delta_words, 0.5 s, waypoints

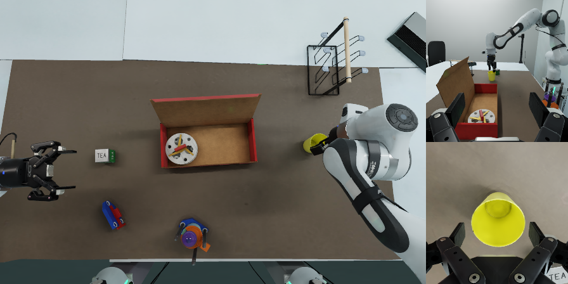R 427 787 113, 0 100 -2, 83 1 55, 88. L -345 569 12, 100 0 7, 7 0 -100, 88. Camera 882, 2 99 15, 100 -2 0

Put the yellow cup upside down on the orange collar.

R down 27 tipaway 1 open 1 L right 0 tipaway 0 close 1
